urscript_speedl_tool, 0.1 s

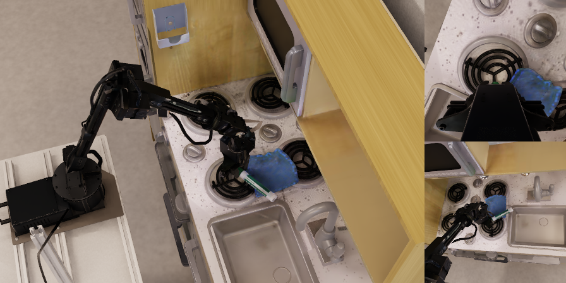R 41 1143 685, 1 100 1, 67 -2 74, 17. Camera 1204, -1 83 55, 100 1 0

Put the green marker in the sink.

speedl(in_tool([-0.257, -0.068, 0.021, -0.04, -0.02, 1.76]), a=5)
rq_move(255)
